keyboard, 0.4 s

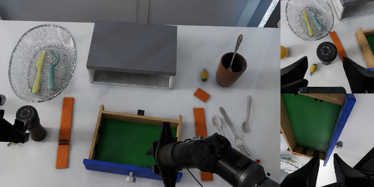R 50 731 211, -45 88 15, 4 19 -98, 28. L -301 682 300, 21 77 60, 94 0 -33, 71. Camera 861, 2 87 48, 100 -3 0

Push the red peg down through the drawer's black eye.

R> d16 f1 w5 i7 q14 l5 z8
